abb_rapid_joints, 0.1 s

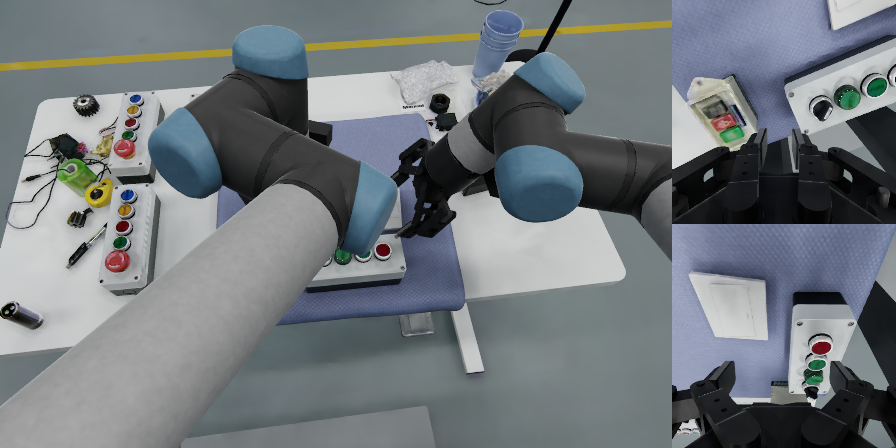R joints -198 -87 116 -109 -61 70, 480 -137 171, -1 50 -87, -100 0 1, 85. L joints -217 -80 102 -100 -96 -12, 453 42 182, -22 4 -98, -41 -91 5, 24. Camera 147 13 769, 47 -7 -88, -12 -99 1
T_ROB_R: MoveAbsJ [-197.7,-87.1,116.1,-108.7,-61.5,70.0], vmax, fine, tool0;
T_ROB_R: g_MoveTo 84.7;
T_ROB_L: MoveAbsJ [-217.4,-79.8,102.0,-100.4,-95.7,-11.9], vmax, fine, tool0;
T_ROB_L: g_MoveTo 24.0;

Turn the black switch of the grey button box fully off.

T_ROB_R: MoveAbsJ [-202.5,-88.6,112.7,-101.7,-62.4,64.8], vmax, fine, tool0;
T_ROB_R: g_MoveTo 84.8;
T_ROB_L: MoveAbsJ [-225.1,-85.0,109.0,-112.7,-90.7,-3.9], vmax, fine, tool0;
T_ROB_L: g_MoveTo 24.1;
